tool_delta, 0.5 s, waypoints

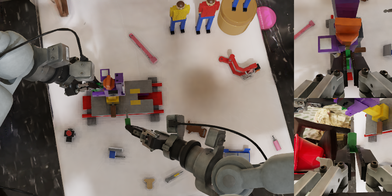R -42 1169 214, -77 48 42, 57 81 13, 12. L -125 1166 323, 50 87 2, 6 -1 -100, 6. Camera 1359, 0 97 24, 100 0 0

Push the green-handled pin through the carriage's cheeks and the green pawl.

R496500578499503506488 L497499499500499500494
